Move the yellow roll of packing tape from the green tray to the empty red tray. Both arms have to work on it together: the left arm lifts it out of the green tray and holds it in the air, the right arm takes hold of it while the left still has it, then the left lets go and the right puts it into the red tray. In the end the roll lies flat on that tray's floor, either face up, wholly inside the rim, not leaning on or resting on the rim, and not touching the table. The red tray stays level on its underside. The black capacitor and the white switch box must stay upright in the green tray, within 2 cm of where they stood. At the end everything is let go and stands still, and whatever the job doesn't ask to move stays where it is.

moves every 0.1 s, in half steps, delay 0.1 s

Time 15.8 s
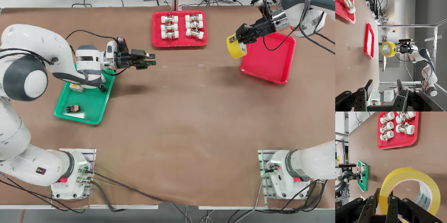C573 R574700397433574500574567503019e632596291 L480705379600500501500400500050e391609310

R671566560497506433490
R670580566498506435490 L502504503
R667590570496506436490 L503504505
R660606570496504438490 L503504505
R656614570497504440490 L503504505
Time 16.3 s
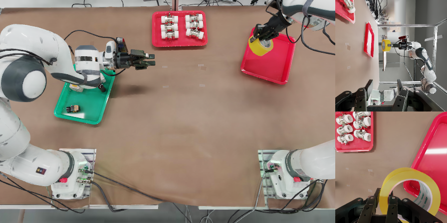C573 R601710404462593500593538502019e633598295 L479705378600500501500400500050e391609309

R642632567499504443490 L503504505
R627644563498504446490 L503504505
R595652550499504455490 L503504505
R570656541499502462490 L503504505
R547638531501502473490 L503504505
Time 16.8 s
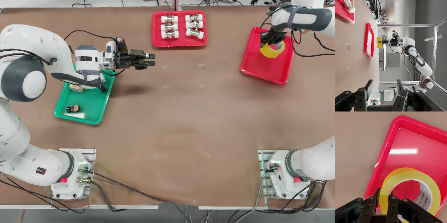C573 R622734412490600499600510501019e632606309 L479705378600500501500400500050e391609309

R534618526501502480490 L503504505
R528582520500502486490 L503504505
R526554519501502487490 L502502503
R524526518502502489490
R523510516502502489490
